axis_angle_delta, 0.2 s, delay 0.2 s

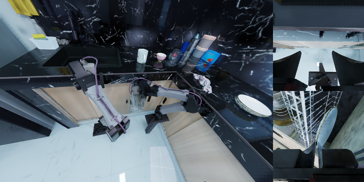R 267 -150 -188, 87 -12 -48, 50 12 86, 6. L 193 280 -69, 83 2 -56, 2 -100 1, 87. Camera -260 122 335, 65 -23 -72, -22 -97 11

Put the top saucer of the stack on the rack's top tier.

right position: 1.4 -2.2 -0.8; rotation: 0.89 0.32 0.31 7.9; gripper: 0.0
left position: 0.0 0.0 0.0; rotation: 0.65 -0.74 -0.17 0.1
